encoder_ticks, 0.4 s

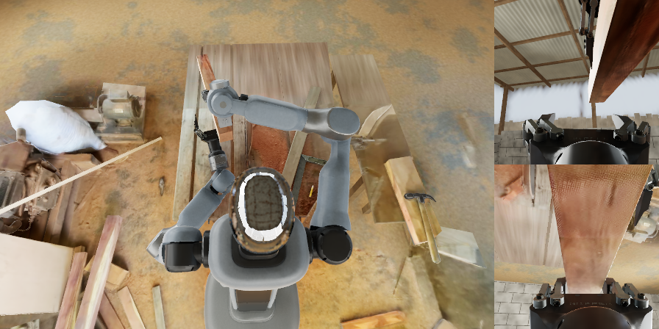R joints -130 -81 128 87 -32 23 -79, 601 139 424, 76 19 -62, -24 97 0, 48. L joints 47 -66 6 -116 -7 9 -55, 571 177 330, 90 23 37, 27 -96 -5, 86. Camera -161 38 1205, 48 -2 -88, -4 -100 1
574,1130,3507,3040,1680,2315,1153,48,2584,1299,2119,733,1963,2146,1428,86

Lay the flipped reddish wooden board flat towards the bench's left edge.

574,1130,3507,3040,1680,2315,1153,4,2517,1253,2173,907,2096,1927,1400,85
